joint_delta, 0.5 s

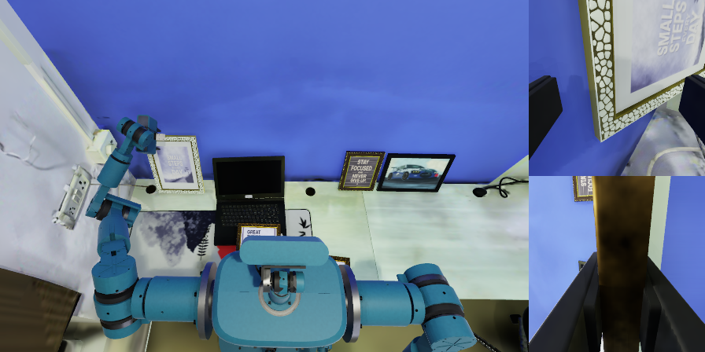R joints 72 -90 -13 32 -83 -116 59, 61 -224 13, 99 -12 1, 1 -1 -100, 14. L joints -140 -62 122 -97 -33 99 59, 661 505 369, 50 3 -86, -86 1 -50, 71. Camera -108 33 1328, 53 1 -85, 2 -100 1

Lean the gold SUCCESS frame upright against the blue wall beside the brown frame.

R503534499599465489428486 L473475463563424548454501
